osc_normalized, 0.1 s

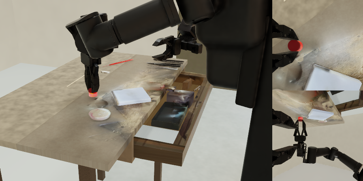R 388 -132 159, 9 100 0, 0 0 100, 52. L 501 163 33, 0 0 -100, -97 25 0, 33. Camera -451 999 542, 60 -71 -38, -76 -65 1

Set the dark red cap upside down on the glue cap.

[0.000, 0.000, 0.000, 0.000, 0.000, 0.000, -0.02, -0.008, 0.000, -0.007, 0.000, 0.000, 0.000, 0.58]
